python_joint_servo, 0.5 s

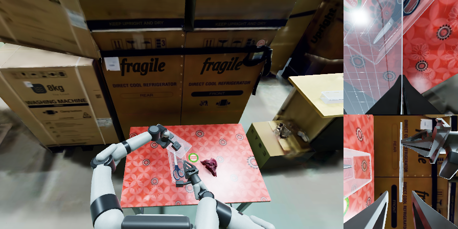R joints 13 74 -32 -142 -55 21 19, 398 -114 193, 88 47 0, 0 0 100, 34. L joints -69 20 -66 -80 -16 11 -82, 508 7 205, -1 1 -100, -78 63 1, 1. Camera -103 -41 1169, 68 1 -74, 1 -100 0
right.servo_j([0.235, 1.289, -0.550, -2.484, -0.958, 0.363, 0.336])
right.gripper.move(0.034)
left.servo_j([-1.197, 0.355, -1.144, -1.405, -0.286, 0.191, -1.431])
left.gripper.move(0.001)

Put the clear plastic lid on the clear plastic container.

right.servo_j([0.239, 1.287, -0.546, -2.485, -0.960, 0.360, 0.336])
right.gripper.move(0.036)
left.servo_j([-1.201, 0.346, -1.145, -1.409, -0.284, 0.192, -1.429])
left.gripper.move(0.000)
